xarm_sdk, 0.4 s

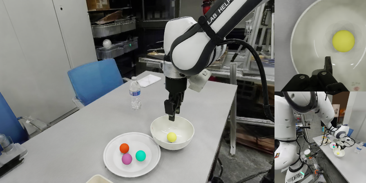R 551 -98 142, 0 0 -100, 0 100 0, 51. Camera 361 412 519, 51 -73 -45, -84 -55 -7
arm.set_servo_cartesian([550.9, -97.9, 142.3, 179.8, 0.2, 179.8])
arm.set_gripper_position(494)

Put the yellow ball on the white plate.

arm.set_servo_cartesian([554.2, -96.4, 106.8, 179.8, 0.2, 179.8])
